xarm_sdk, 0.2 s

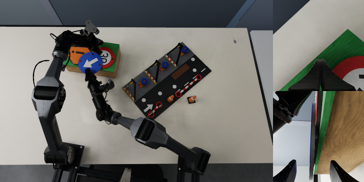R 406 229 107, 90 43 -1, -1 0 -100, 47. L 569 182 131, 44 -51 -74, -75 -66 1, 0. Camera 43 -14 970, 30 0 -95, 4 -100 1
right.set_servo_cartesian([405.6, 228.7, 107.2, -90.3, 0.1, -64.7])
right.set_gripper_position(396)
left.set_servo_cartesian([568.5, 181.6, 131.1, 179.6, -42.4, -48.7])
left.set_gripper_position(0)

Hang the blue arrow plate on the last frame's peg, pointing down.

right.set_servo_cartesian([405.5, 229.0, 107.4, -90.3, 0.1, -64.7])
right.set_gripper_position(355)
left.set_servo_cartesian([568.5, 181.6, 131.2, 179.6, -42.4, -48.7])
